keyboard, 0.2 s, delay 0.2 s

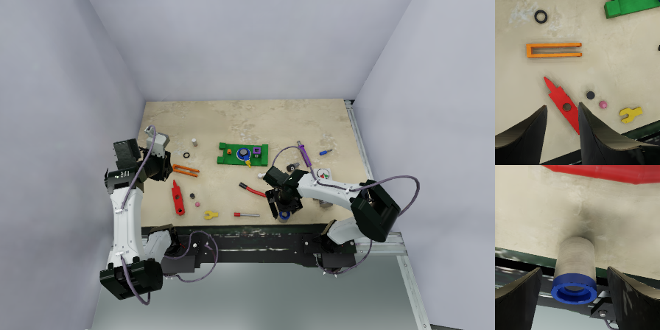R 138 923 283, -8 100 4, 96 6 28, 69. L -300 750 398, 24 70 68, 94 -1 -33, 33. Camera 966, -1 88 48, 100 1 0

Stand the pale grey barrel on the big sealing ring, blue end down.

R> f5 l1
